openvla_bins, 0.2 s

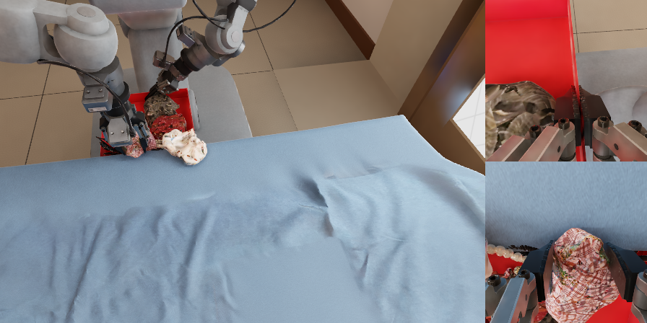R -258 -27 764, -4 57 82, -98 14 -14, 47. L -280 -186 946, -77 50 40, -20 -79 58, 2. Camera 615, 3 -60 -80

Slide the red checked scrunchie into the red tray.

126 111 142 137 126 130 117 128 128 128 128 128 128 0
